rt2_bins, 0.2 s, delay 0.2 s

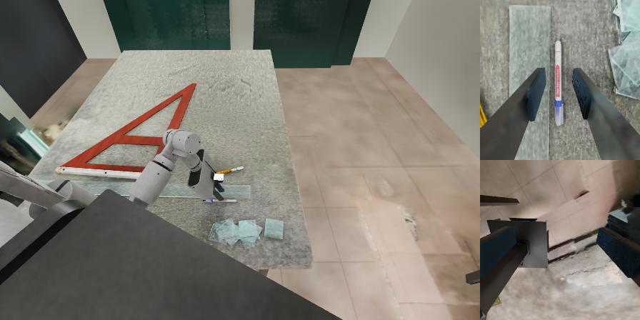R 417 -414 257, 3 3 -100, 1 -100 -3, 94. L 445 326 59, 18 -35 -92, -89 -46 0, 30. Base. Head 29 48. Camera 51 28 814, 58 31 -75, 47 -88 0

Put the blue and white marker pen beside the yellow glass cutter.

0 128 128 128 128 128 128 0 130 128 123 128 126 129 174 128 128 128 128 128
